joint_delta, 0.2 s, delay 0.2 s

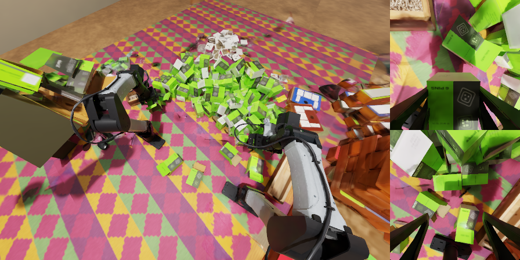R joints 13 72 61 -65 -4 -9, 241 -243 154, 21 12 -97, 38 -92 -3, 98. L joints 36 65 45 -56 8 -21, 191 419 106, 28 3 -96, 80 -56 22, 68. Camera -87 -83 711, 37 24 -90, 54 -84 0

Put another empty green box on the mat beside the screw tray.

R367513389477541486500 L572548376709405681499
